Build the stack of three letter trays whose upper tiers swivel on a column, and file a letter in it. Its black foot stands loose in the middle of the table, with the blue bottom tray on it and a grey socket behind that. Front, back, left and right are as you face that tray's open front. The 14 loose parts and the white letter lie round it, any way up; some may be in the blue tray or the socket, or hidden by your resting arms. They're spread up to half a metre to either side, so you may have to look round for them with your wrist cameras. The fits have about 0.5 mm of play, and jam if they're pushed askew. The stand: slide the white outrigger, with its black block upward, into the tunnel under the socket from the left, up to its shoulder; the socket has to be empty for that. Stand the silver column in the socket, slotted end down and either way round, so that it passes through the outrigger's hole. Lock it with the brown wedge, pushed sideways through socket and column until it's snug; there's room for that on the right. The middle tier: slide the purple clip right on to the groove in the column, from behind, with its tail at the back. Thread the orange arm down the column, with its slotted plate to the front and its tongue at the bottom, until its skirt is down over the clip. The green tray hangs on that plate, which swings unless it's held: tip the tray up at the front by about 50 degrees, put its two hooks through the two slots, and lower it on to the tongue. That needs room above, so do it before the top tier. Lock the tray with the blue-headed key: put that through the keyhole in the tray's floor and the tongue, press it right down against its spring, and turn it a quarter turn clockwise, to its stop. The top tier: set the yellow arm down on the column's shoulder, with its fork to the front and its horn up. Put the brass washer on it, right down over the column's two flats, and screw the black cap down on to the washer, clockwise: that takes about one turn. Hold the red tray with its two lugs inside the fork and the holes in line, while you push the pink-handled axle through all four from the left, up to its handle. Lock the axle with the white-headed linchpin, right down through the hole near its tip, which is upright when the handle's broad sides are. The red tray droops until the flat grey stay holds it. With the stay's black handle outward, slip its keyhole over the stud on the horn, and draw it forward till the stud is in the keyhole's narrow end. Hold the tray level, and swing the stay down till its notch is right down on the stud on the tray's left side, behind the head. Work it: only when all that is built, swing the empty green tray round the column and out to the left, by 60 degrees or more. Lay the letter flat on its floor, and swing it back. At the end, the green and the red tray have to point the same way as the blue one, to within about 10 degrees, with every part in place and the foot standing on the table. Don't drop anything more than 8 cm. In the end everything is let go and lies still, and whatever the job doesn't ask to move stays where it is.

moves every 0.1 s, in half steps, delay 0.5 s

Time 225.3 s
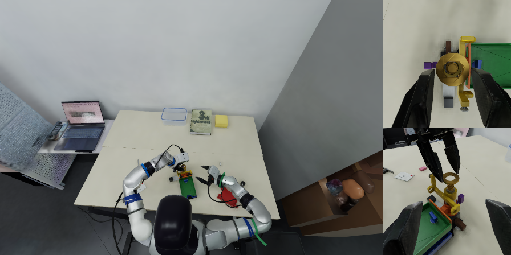C552 R506706333414526543545501589060e568680275 L486716345546588513525501403034e435668308

L500514498
L500510496
L504504496
L502504498
L500504498
L500504498
hold
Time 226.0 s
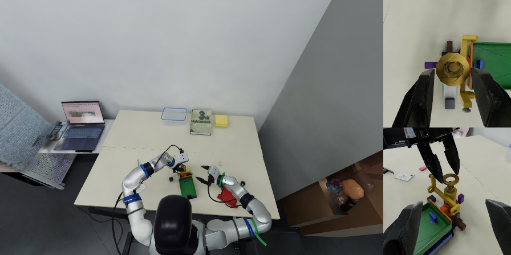C552 R506706333414526543545501589060e568680275 L485717345547587514525502403034e434669307

hold
hold
hold
L502500500
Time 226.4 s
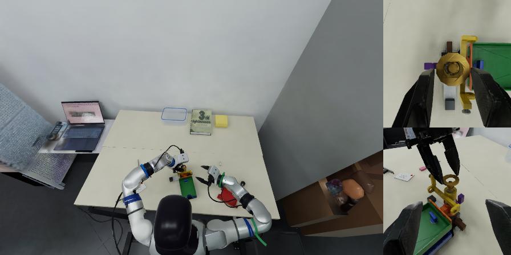C552 R506706333414526543545501589060e568680275 L485718345547587514525502403034e434669307

L502502500500500498490
L502504500
L502506498
L500508500
L500512498
L500508500
hold
